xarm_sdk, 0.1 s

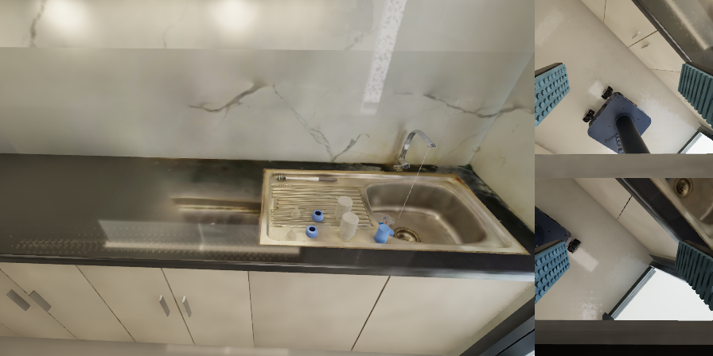R 346 -495 404, 29 3 -96, 61 -77 17, 84. L 349 502 399, 28 0 -96, 64 -75 18, 84. Base. Head 0 37. Camera 103 2 724, 80 0 -61, 0 -100 0
right.set_servo_cartesian([345.8, -495.0, 403.5, 170.2, -13.9, 40.7])
right.set_gripper_position(850)
left.set_servo_cartesian([348.5, 501.9, 399.1, 169.1, -12.3, 42.6])
left.set_gripper_position(850)
base.move(0.0, 0.0, 0.0)
head.move(0.0, 37.4)

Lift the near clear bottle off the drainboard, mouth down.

right.set_servo_cartesian([345.9, -494.9, 403.5, 170.2, -13.9, 40.7])
left.set_servo_cartesian([348.7, 502.0, 399.2, 169.2, -12.3, 42.6])
base.move(9.8, 2.9, 0.0)
